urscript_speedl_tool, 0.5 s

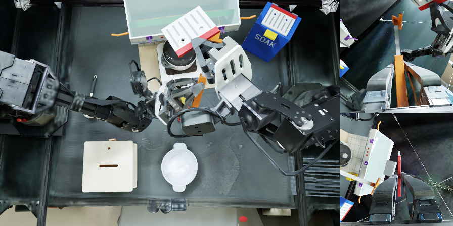R 51 409 207, -55 38 74, -34 -92 21, 5. L 74 565 185, 75 -56 36, -13 -65 -75, 17. Camera 870, 0 98 20, 100 0 0

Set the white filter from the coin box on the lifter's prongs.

speedl(in_tool([-0.076, 0.012, 0.005, -0.27, -0.87, 0.50]), a=5) # right
rq_move(255) # right
speedl(in_tool([0.000, 0.000, 0.000, 0.00, 0.00, 0.00]), a=5) # left
rq_move(255) # left
